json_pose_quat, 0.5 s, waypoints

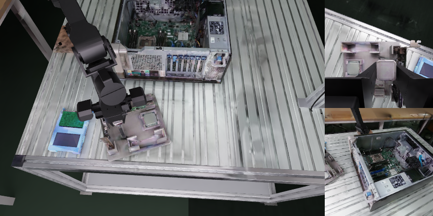R 430 -169 143, 30 -19 -94, -51 -86 1, 25. Camera 710 -277 749, -31 34 -89, 74 67 0
{"arm": {"position": [0.430, -0.169, 0.143], "rotation": [0.054, 0.949, -0.260, 0.172], "gripper": 0.025}}

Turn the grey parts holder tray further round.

{"arm": {"position": [0.469, -0.134, 0.147], "rotation": [0.009, 0.983, -0.033, 0.182], "gripper": 0.000}}
